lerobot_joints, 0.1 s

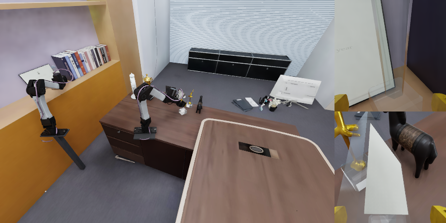R joints -51 87 42 17 12 6, 241 -759 139, 37 -81 -46, -91 -43 1, 68. L joints 5 108 72 34 -35 0, 532 542 270, 77 64 -2, 64 -77 -1, 67. Camera -829 -583 908, 77 -1 -64, -2 -100 -1
{"right_j1.pos": -51.5, "right_j2.pos": 87.3, "right_j3.pos": 42.0, "right_j4.pos": 17.2, "right_j5.pos": 12.0, "right_j6.pos": 5.7, "right_grip.pos": 72, "left_j1.pos": 5.2, "left_j2.pos": 107.6, "left_j3.pos": 71.6, "left_j4.pos": 34.4, "left_j5.pos": -34.8, "left_j6.pos": -0.1, "left_grip.pos": 71}

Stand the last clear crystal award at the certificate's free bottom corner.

{"right_j1.pos": -51.8, "right_j2.pos": 87.6, "right_j3.pos": 43.4, "right_j4.pos": 18.2, "right_j5.pos": 10.8, "right_j6.pos": 5.2, "right_grip.pos": 59, "left_j1.pos": 4.9, "left_j2.pos": 107.1, "left_j3.pos": 71.1, "left_j4.pos": 35.7, "left_j5.pos": -35.1, "left_j6.pos": 0.0, "left_grip.pos": 72}
